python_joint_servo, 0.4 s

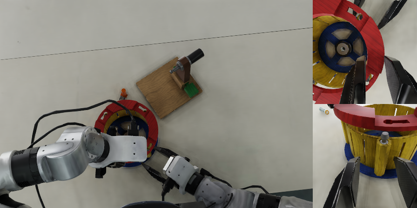R joints -20 -59 72 -28 33 -11 -17, 196 2 36, 57 78 -25, 81 -59 0, 38. L joints -82 65 -60 -40 -58 71 -40, 193 58 93, -4 -35 -94, -100 7 1, 21. Camera 87 -5 919, 26 -2 -97, -6 -100 0
right.servo_j([-0.352, -1.023, 1.262, -0.483, 0.580, -0.188, -0.294])
right.gripper.move(0.038)
left.servo_j([-1.424, 1.128, -1.048, -0.707, -1.017, 1.239, -0.698])
left.gripper.move(0.021)

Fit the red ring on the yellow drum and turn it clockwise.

right.servo_j([-0.355, -1.012, 1.258, -0.477, 0.586, -0.179, -0.309])
right.gripper.move(0.000)
left.servo_j([-1.425, 1.125, -1.063, -0.705, -0.997, 1.231, -0.714])
left.gripper.move(0.000)
